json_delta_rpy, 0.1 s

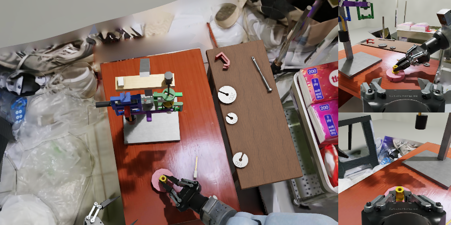R 317 -5 33, 62 60 -50, 69 -72 0, 17. L 240 105 87, 49 -80 -35, -86 -52 -1, 79. Camera 108 6 1352, 30 -4 -95, -13 -99 0

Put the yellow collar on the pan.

{"right": {"grip": 0.31}}
